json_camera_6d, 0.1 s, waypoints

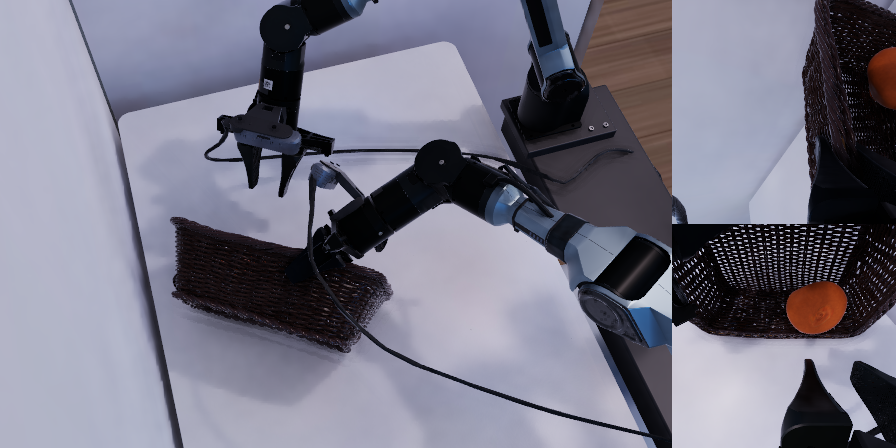R -92 -57 1167, -13 89 43, -96 -22 17, 37. L -48 58 1052, -81 56 16, 17 -4 98, 14. Camera 1112, 0 -50 -87
{"right": {"position": [-0.092, -0.057, 1.167], "rotation": [-0.244, 0.389, -0.888, -0.961, -0.222, 0.167], "gripper": 0.037}, "left": {"position": [-0.048, 0.058, 1.052], "rotation": [-0.556, -0.829, 0.065, 0.171, -0.038, 0.984], "gripper": 0.014}}

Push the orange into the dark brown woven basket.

{"right": {"position": [-0.092, -0.057, 1.168], "rotation": [-0.249, 0.392, -0.886, -0.960, -0.225, 0.170], "gripper": 0.036}, "left": {"position": [-0.044, 0.051, 1.059], "rotation": [-0.538, -0.839, 0.080, 0.201, -0.036, 0.979], "gripper": 0.000}}
